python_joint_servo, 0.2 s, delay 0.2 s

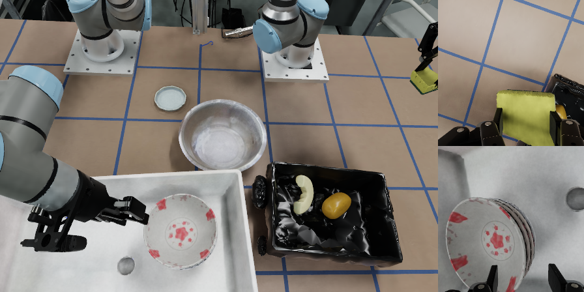R joints 89 -60 75 -108 -62 5, 708 -123 202, 3 47 -88, -9 -88 -47, 55. L joints -56 -81 -94 -93 92 -76, 436 507 366, -1 0 -100, 94 35 -1, 47. Camera 870 18 798, -50 6 -86, 1 100 6
right.servo_j([1.556, -1.046, 1.310, -1.884, -1.079, 0.094])
right.gripper.move(0.055)
left.servo_j([-0.984, -1.422, -1.636, -1.631, 1.601, -1.319])
left.gripper.move(0.047)

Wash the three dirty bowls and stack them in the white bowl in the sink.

right.servo_j([1.395, -1.168, 1.175, -1.542, -1.077, -0.088])
right.gripper.move(0.056)
left.gripper.move(0.007)
